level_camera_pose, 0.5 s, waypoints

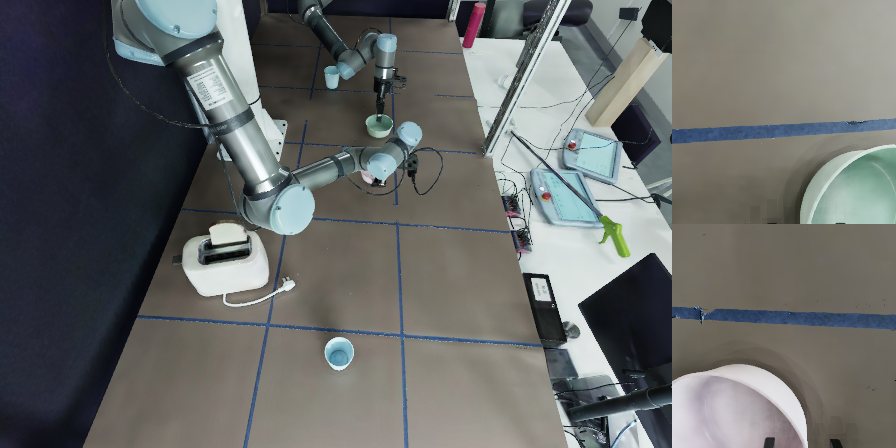R 154 977 900, -24 94 25, -8 24 -97, 39. L 197 977 1277, -2 97 -24, -8 -24 -97, 40. Camera 1015, 1 82 58, 100 -1 0
R538744475476594525492524403039 L549744569498597476492476403040

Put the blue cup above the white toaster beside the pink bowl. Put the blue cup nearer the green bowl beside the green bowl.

R539743475476594525492524403040 L549742569498597476492476403040
